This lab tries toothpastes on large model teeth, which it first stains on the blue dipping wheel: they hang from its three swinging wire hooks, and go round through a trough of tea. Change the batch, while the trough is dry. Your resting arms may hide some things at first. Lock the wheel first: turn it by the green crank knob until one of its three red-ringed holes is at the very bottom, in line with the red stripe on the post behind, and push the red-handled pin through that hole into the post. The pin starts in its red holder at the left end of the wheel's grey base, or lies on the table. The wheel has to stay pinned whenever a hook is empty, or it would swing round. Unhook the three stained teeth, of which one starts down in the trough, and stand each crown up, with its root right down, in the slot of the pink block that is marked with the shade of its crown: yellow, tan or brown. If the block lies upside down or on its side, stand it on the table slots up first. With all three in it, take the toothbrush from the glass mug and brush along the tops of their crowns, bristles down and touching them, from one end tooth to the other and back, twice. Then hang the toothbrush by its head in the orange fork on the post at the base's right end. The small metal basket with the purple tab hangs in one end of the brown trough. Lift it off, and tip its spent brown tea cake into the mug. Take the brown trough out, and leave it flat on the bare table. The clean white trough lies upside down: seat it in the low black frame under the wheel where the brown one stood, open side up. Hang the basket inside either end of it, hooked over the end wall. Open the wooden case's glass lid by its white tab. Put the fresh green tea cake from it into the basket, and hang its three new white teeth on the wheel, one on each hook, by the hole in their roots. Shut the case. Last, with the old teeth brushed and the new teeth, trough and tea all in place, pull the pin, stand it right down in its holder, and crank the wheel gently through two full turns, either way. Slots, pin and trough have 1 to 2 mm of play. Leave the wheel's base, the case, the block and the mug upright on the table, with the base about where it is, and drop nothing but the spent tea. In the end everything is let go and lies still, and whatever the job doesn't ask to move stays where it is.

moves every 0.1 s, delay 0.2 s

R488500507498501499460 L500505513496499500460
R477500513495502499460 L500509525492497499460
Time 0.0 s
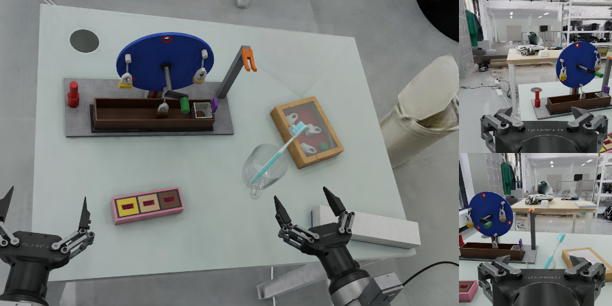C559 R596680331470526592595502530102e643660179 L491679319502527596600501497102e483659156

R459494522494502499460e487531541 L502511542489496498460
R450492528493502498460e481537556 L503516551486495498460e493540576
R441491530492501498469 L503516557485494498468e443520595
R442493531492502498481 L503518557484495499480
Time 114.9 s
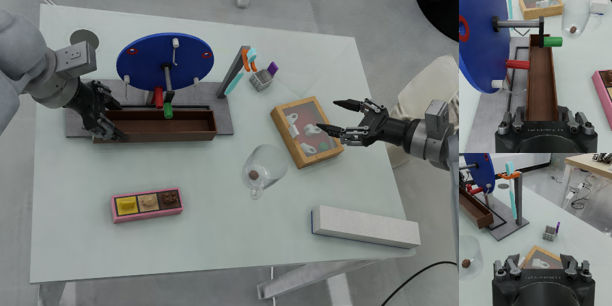C559 R621690380439564547555491583072e667656255 L518710362560579512520500402052e449627269

R529502450493486485500e539459485 L508476458500502498490
R529504450493486485500e538455485 L508472449499502497490
R530508448492486485500 L510471446499502497490
R527516449492487486500 L511481441500503498490
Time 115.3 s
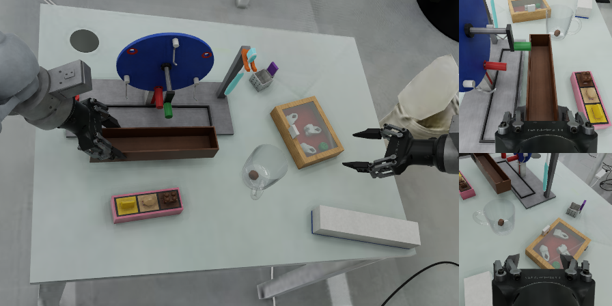C559 R632690361446579529536491593072e681642250 L518704348561578512521498402052e439625258

R526523452493487487500e522463487 L512490438501503498490e477498456
R523531456494488488500e518466489 L513496435500503499490e480498456
R524536460494490488500 L512496436500503499490
R515531468495492492500 L515509448502504499490
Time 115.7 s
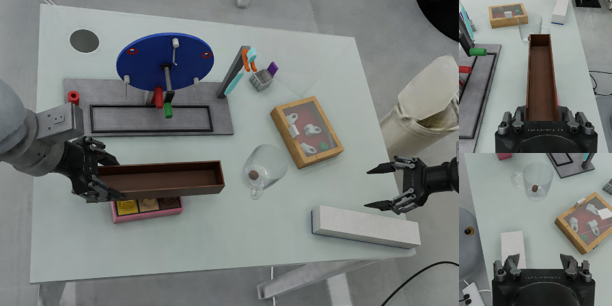C559 R643696343458590512516495598072e691629244 L519700325562578510520497402052e429622242

R511523476496494494500 L515526457502504500490
R506512488498497497500e505487501 L513530470500503501490
R501505494e504486503 L509526482
R502501498 L506513495
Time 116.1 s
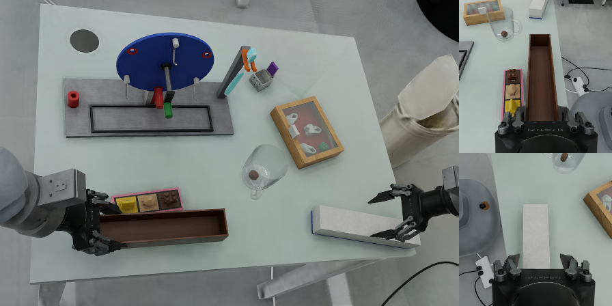C559 R648706332467594503506499600072e694623242 L523707307562578510516499401052e424621230

L503505497
L502499500
L502498500
L503498500
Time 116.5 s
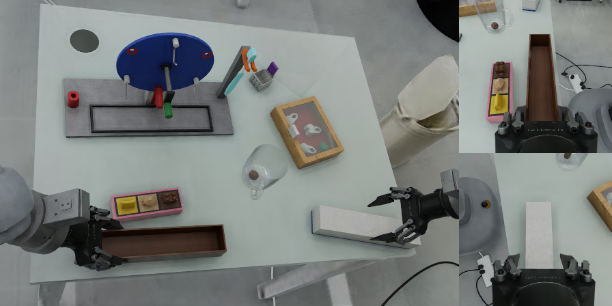C559 R649707331467594502506499600072e695620242 L524712304562578509516499401052e425623230

L502498500
L502498500
L502498500
L502498500
L503498500
L502498500
L502498500
L501498500
L501498500
L501498500
L502498500
L502499500
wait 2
L500502500
L500505501501501500490
L500506500
L500508499
L501508499
L501507499
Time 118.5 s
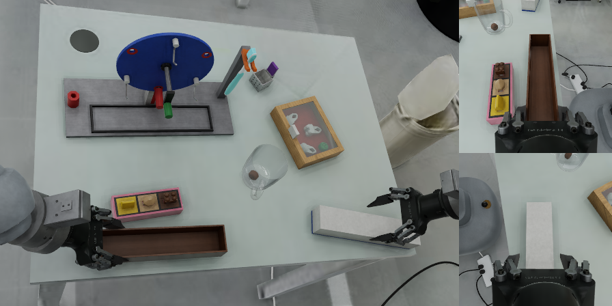C559 R649707331467594502506499600072e695620242 L525713304562578509515500401052e425624230

L500506499
L500507499
L500507499
L500505498
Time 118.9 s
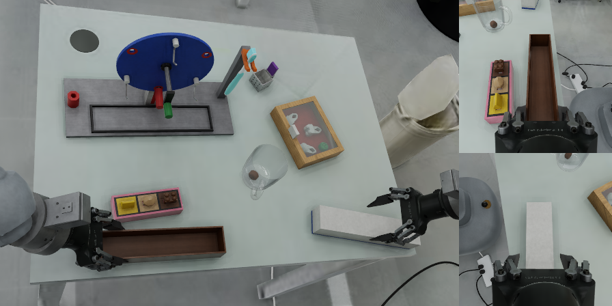C559 R649707331467594502506499600072e695620242 L525715305562578509515500401052e425625230

L500505499
L500505499
L500503499
L500500500
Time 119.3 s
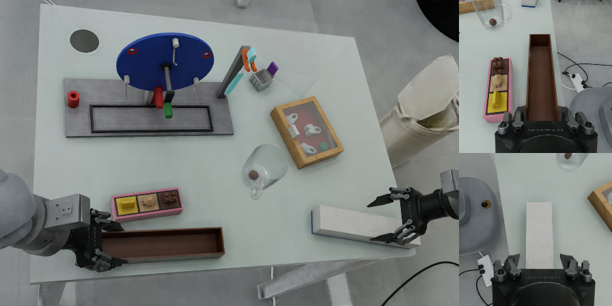C559 R649707331467594502506499600072e695620242 L525717305562578509514500401052e426625231

hold
hold
hold
R498506501 L500500499500500500514
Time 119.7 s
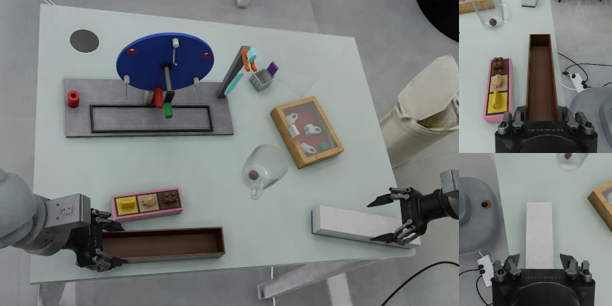C559 R649707331467594502506499600072e695620242 L525717305562578509515500401052e426625231

R496513501 L500500499500500500514
R495516500 L500501500500500500511
R497515499
R498514499e499501505
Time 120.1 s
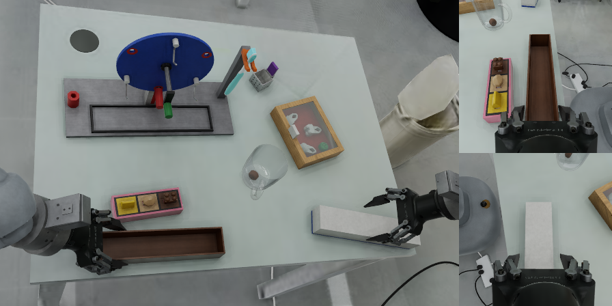C559 R648710332467594503505499600072e694622243 L525717305562578509515500401062e426625231

R497515499e499501505
R499509499 L497492499
R501503501 L494486498
L493484499
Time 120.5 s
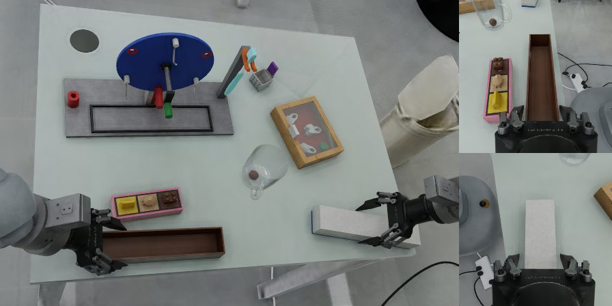C559 R646715331467594502505499600072e694623244 L525717304562578509514500401064e426625231

L496489500
L497491500
Re501495503 L497491499
Re501494504 L497491500
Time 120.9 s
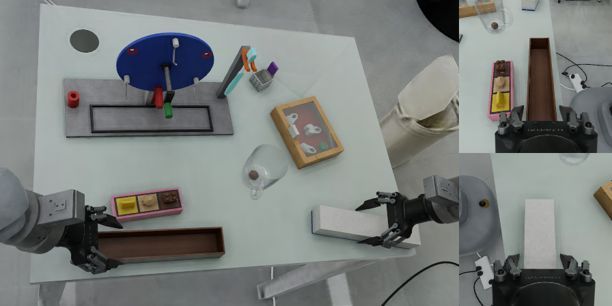C559 R646715331467594502506499600072e693623244 L523712304562578509514500401064e424623229

L498491500
L497492500
L497492500
L498494500
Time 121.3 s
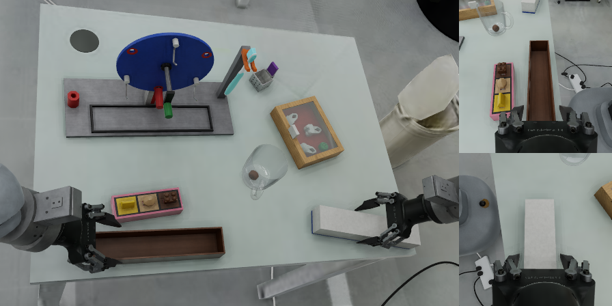C559 R646715331467594502505499600072e694622245 L522709304562578509514500401064e424621228

R500500500500500500466 L499496500
R500500500500500500466
R500500500500500500475
R500500500500500500487
